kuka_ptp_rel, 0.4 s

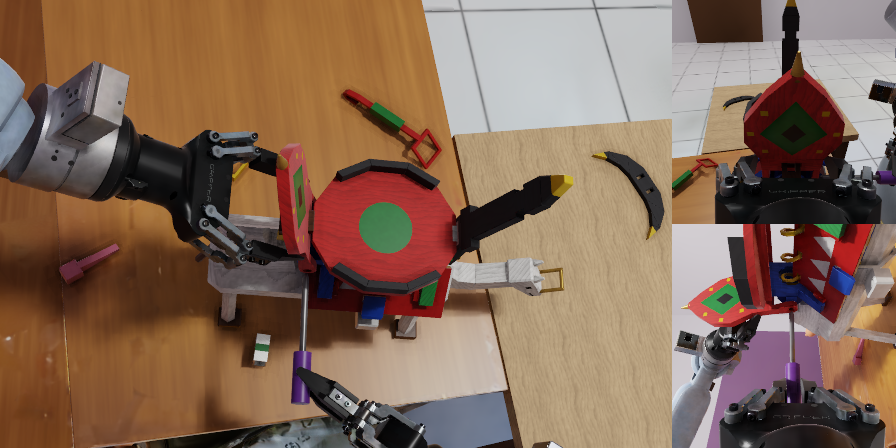R joints -42 55 -43 104 121 16 -16, 399 133 178, 63 77 1, 0 1 -100, 16. L joints -22 -42 71 -62 -61 -12 73, 535 138 226, -9 -85 -52, -99 10 0, 73. Camera 294 213 872, 34 -16 -93, -6 -99 14

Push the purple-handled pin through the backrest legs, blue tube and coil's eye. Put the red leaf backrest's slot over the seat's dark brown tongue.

R: PTP_REL {A1 0.64, A2 0.17, A3 0.43, A4 -0.69, A5 0.56, A6 -0.75, A7 0.04}
R: GRIP(0.0)
L: GRIP(33.8)
